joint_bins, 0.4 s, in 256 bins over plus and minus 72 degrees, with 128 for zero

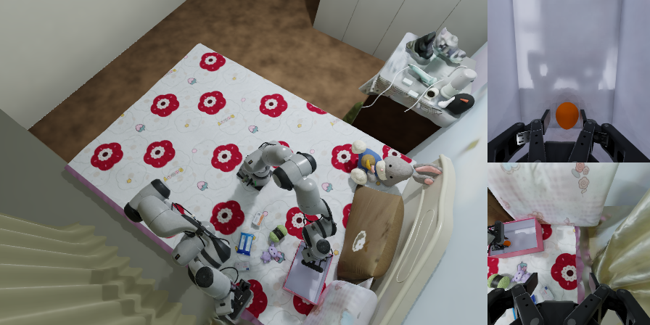R joints -6 -63 -5 -158 1 123 -9, 352 -359 432, 48 0 -88, -1 -100 -1, 90. L joints -16 28 -7 -119 12 153 46, 564 64 54, 11 -1 -99, -98 -19 -10, 56. Camera 296 -279 1729, -24 32 -91, 80 60 0

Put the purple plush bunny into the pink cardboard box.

128 128 128 128 128 128 128 255 128 128 128 128 128 128 128 158
